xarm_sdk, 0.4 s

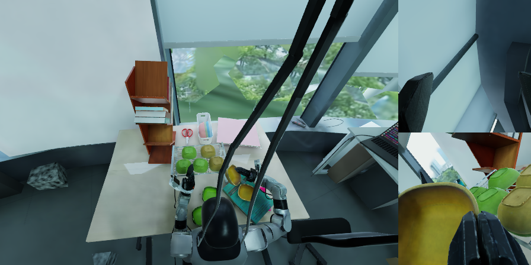R 309 -140 258, 48 87 10, 76 -35 -55, 3. L 279 88 331, 48 -29 83, -87 -5 49, 68. Camera -115 66 1021, 67 -3 -74, -6 -100 -1
right.set_servo_cartesian([309.2, -140.3, 258.2, -79.6, -56.0, -37.3])
right.set_gripper_position(35)
left.set_servo_cartesian([279.2, 87.9, 331.2, 30.8, -16.0, 83.9])
left.set_gripper_position(688)

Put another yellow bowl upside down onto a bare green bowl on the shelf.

right.set_servo_cartesian([320.1, -93.2, 299.0, -60.0, -51.0, -47.6])
right.set_gripper_position(0)
left.set_servo_cartesian([273.9, 77.3, 336.8, 31.0, -14.8, 83.2])
left.set_gripper_position(693)
